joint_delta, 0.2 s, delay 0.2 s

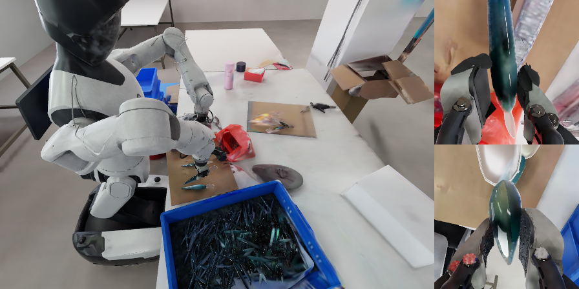R joints 41 -75 -59 -107 61 21 35, 337 -119 128, -6 7 -100, 41 -91 -8, 22. L joints -20 -51 39 -105 85 -55 6, 330 176 108, -15 -7 -99, -51 86 2, 21. Camera 378 -634 885, 5 68 -73, 100 -7 0

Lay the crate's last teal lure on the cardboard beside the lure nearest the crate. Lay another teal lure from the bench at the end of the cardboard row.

R424512552517608616424478 L466398568523639620661479
